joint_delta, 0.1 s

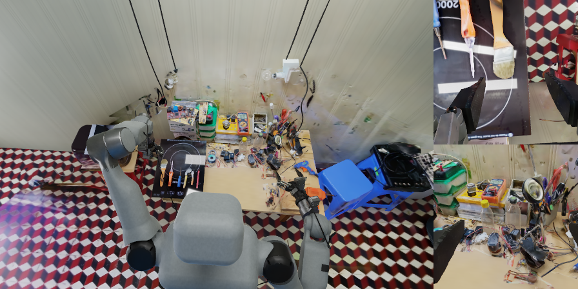R joints -100 63 73 132 41 -31 -26, 421 -334 325, 93 26 -27, 26 -97 -4, 100. L joints 110 70 -27 -84 25 -46 -7, 509 360 209, 4 -1 -100, 0 100 -1, 59. Camera -89 -25 1337, 53 4 -85, 7 -100 0

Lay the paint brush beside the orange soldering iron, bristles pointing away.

L498500504498502501501501
